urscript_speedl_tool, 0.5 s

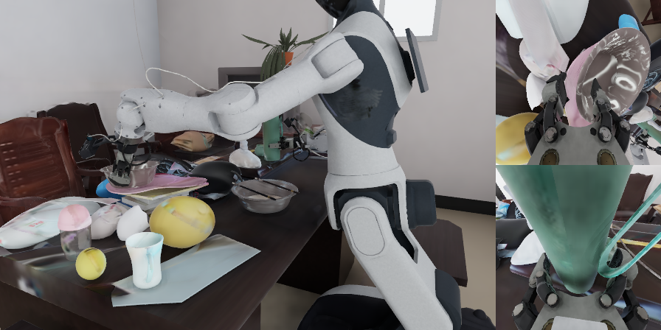R 108 363 1744, -98 7 20, 20 0 98, 110. L -389 335 1097, -32 90 31, -5 -34 94, 42. Camera 493, 0 26 97, 100 0 0

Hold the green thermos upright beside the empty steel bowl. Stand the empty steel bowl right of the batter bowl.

speedl(in_tool([0.001, 0.002, 0.008, 0.00, 0.01, 0.01]), a=5) # right
rq_move(136) # right
speedl(in_tool([0.000, -0.001, 0.006, 0.00, 0.00, 0.00]), a=5) # left
rq_move(255) # left
